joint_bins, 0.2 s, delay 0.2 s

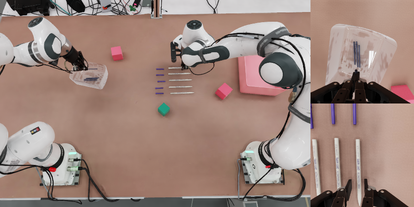R joints 21 41 14 -100 -12 139 -50, 548 -154 19, -1 2 -100, 100 2 -1, 29. L joints 37 8 -44 -138 -13 143 -88, 484 427 117, -3 -23 -97, 100 3 -3, 4. Camera -93 21 1040, 36 0 -93, -1 -100 -1

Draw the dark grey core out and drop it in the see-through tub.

123 111 130 122 134 118 121 82 128 127 128 127 128 129 128 75
